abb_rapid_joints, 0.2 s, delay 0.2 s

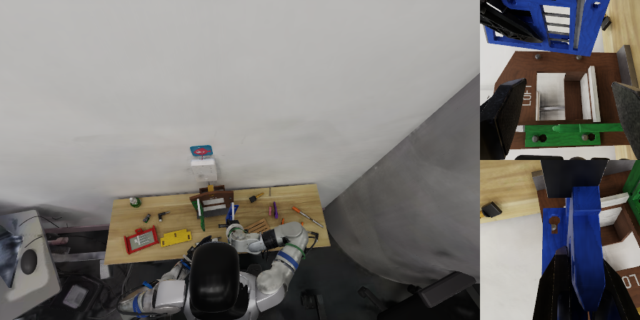R joints -78 -47 97 -38 -67 24 70, 253 -23 172, 59 20 -78, -9 98 19, 8. L joints 4 52 -50 -13 66 11 35, 181 61 136, 76 -65 -7, -5 5 -100, 64. Camera 30 -40 1205, 43 -2 -90, -1 -100 2
T_ROB_R: MoveAbsJ [-78.1,-46.9,96.8,-37.9,-67.2,24.3,70.2], vmax, fine, tool0;
T_ROB_R: g_MoveTo 8.0;
T_ROB_L: MoveAbsJ [3.9,52.2,-50.3,-13.3,66.2,10.6,34.6], vmax, fine, tool0;
T_ROB_L: g_MoveTo 63.6;

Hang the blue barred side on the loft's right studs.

T_ROB_R: MoveAbsJ [-78.6,-34.4,102.8,-17.5,-74.3,20.5,69.8], vmax, fine, tool0;
T_ROB_R: g_MoveTo 0.0;
T_ROB_L: MoveAbsJ [3.8,52.3,-51.0,-13.4,66.9,10.3,34.6], vmax, fine, tool0;
T_ROB_L: g_MoveTo 65.0;
